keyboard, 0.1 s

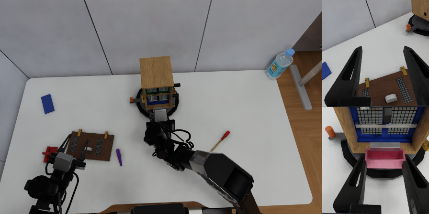R -13 796 344, -10 36 93, 99 1 11, 44. L -281 701 204, 23 10 97, 92 29 -25, 55. Camera 879, -1 91 42, 100 1 0

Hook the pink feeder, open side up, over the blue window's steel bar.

R> w3 x44
